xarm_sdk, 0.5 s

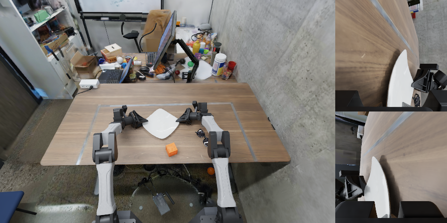R 586 -90 22, 36 85 -38, 5 -42 -90, 5. L 580 130 25, 51 -79 -34, 1 -39 92, 34. Camera -65 18 888, 65 -4 -76, -4 -100 1
right.set_servo_cartesian([585.7, -89.5, 21.7, -112.7, -11.4, -18.2])
right.set_gripper_position(55)
left.set_servo_cartesian([579.7, 130.3, 25.0, 110.4, -10.9, 28.5])
left.set_gripper_position(394)

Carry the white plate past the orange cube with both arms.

right.set_servo_cartesian([585.8, -89.1, 26.1, -112.9, -11.4, -18.3])
right.set_gripper_position(0)
left.set_servo_cartesian([579.4, 134.0, 22.0, 110.6, -11.0, 28.6])
left.set_gripper_position(0)
